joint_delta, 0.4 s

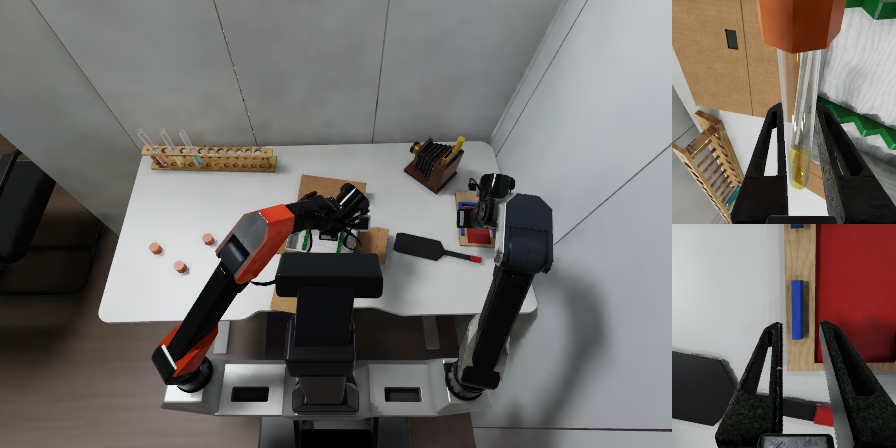R joints -15 115 -58 4 7 -6, 398 -387 71, 43 -2 -90, -5 -100 0, 19. L joints -49 137 -108 36 29 51, 393 8 87, 54 7 -84, -84 8 -53, 17. Camera -114 -35 986, 48 2 -88, 2 -100 -1

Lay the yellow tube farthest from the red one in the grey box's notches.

R500500500500500500501 L491527510483493514483
